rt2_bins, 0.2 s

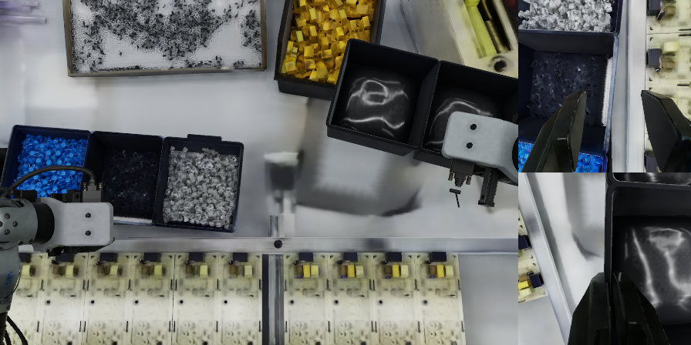R 336 -228 231, 18 34 -92, 97 -24 10, 3. L 256 227 156, 15 -49 -86, -99 -2 -16, 40. Camera 147 8 886, 25 2 -97, 3 -100 -1

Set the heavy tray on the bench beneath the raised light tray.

0 134 129 130 128 129 121 255 129 127 125 135 131 119 135
